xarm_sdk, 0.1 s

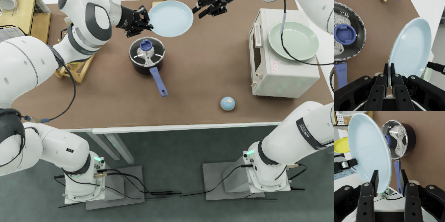R 478 -118 315, 1 72 -69, 0 -69 -72, 36. L 443 74 288, 31 -65 -69, 29 -63 72, 7. Camera -234 23 988, 41 0 -91, -4 -100 -2
right.set_servo_cartesian([478.2, -117.6, 315.3, -134.0, -0.6, -0.2])
right.set_gripper_position(351)
left.set_servo_cartesian([443.1, 73.9, 288.2, 133.7, -0.1, 25.2])
left.set_gripper_position(67)

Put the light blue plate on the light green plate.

right.set_servo_cartesian([481.2, -103.9, 299.2, -135.5, -2.5, -0.2])
right.set_gripper_position(347)
left.set_servo_cartesian([440.3, 75.0, 288.3, 133.7, -0.1, 25.2])
left.set_gripper_position(0)
